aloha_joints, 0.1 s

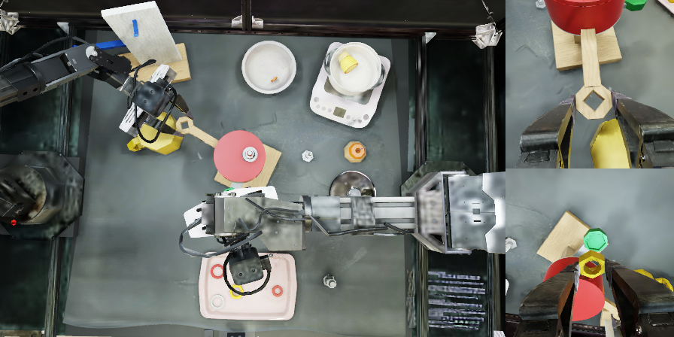R joints 2 25 -26 -1 92 -105, -9 9 191, 1 -2 -100, -30 95 -3, 24. L joints 49 4 35 -61 58 116, 157 126 115, -39 -65 -65, -86 51 1, 36. Camera 3 -17 860, 9 -1 -100, 3 -100 1
[0.859, 0.062, 0.606, -1.059, 1.004, 2.025, 0.52, 0.028, 0.436, -0.459, -0.010, 1.601, -1.826, 0.36]

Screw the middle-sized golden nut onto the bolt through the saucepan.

[0.859, 0.062, 0.606, -1.059, 1.004, 2.025, 0.00, -0.083, 0.388, -0.516, -0.003, 1.676, -2.270, 0.00]
